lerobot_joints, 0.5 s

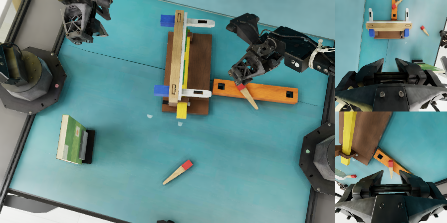R joints -31 4 26 9 59 6, 157 -158 96, -10 8 -99, 72 -68 -13, 53. L joints 34 -32 27 -11 70 25, 119 214 283, 8 -44 -89, -98 -17 0, 37. Camera -206 -21 979, 23 6 -97, 26 -97 0
{"right_j1.pos": -31.5, "right_j2.pos": 4.3, "right_j3.pos": 26.1, "right_j4.pos": 9.4, "right_j5.pos": 59.3, "right_j6.pos": 6.4, "right_grip.pos": 82, "left_j1.pos": 33.5, "left_j2.pos": -32.3, "left_j3.pos": 27.4, "left_j4.pos": -10.9, "left_j5.pos": 70.3, "left_j6.pos": 25.3, "left_grip.pos": 58}

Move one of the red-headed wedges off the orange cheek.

{"right_j1.pos": -31.0, "right_j2.pos": 4.4, "right_j3.pos": 26.5, "right_j4.pos": 9.2, "right_j5.pos": 58.7, "right_j6.pos": 6.0, "right_grip.pos": 83, "left_j1.pos": 33.5, "left_j2.pos": -32.3, "left_j3.pos": 27.4, "left_j4.pos": -10.9, "left_j5.pos": 70.3, "left_j6.pos": 25.3, "left_grip.pos": 59}
